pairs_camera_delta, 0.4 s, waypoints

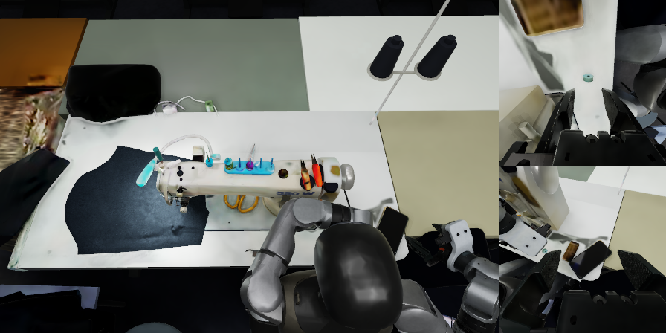R 438 169 755, -32 -38 87, 93 -31 21, 82. L 250 226 871, 0 45 89, -15 88 -45, 39. Camera 937, 0 -45 -90

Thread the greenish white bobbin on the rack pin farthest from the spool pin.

R: position x=+0 y=+0 z=+0 | L: position x=+5 y=+21 z=+40 rotation rx=+0.1 ry=+0.5 rz=+1.0 grip=+1
